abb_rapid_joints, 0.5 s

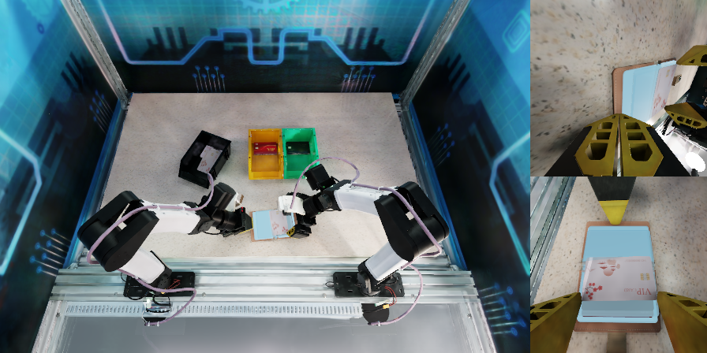R joints 30 91 38 -18 -37 -60, 199 -75 26, -8 65 -75, 99 12 0, 84. L joints -42 88 26 7 26 -57, 180 46 12, 9 -66 -74, 8 -74 67, 0. Camera -172 2 942, 50 0 -87, 0 -100 1
T_ROB_R: MoveAbsJ [30.1,91.1,37.5,-17.8,-37.0,-60.4], vmax, fine, tool0;
T_ROB_R: g_MoveTo 84.4;
T_ROB_L: MoveAbsJ [-41.9,87.7,25.8,6.5,25.9,-56.8], vmax, fine, tool0;
T_ROB_L: g_MoveTo 0.0;

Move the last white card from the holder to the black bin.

T_ROB_R: MoveAbsJ [28.3,86.9,39.0,-26.2,-36.4,-63.6], vmax, fine, tool0;
T_ROB_R: g_MoveTo 78.8;
T_ROB_L: MoveAbsJ [-41.9,88.1,25.3,3.3,24.6,-56.5], vmax, fine, tool0;
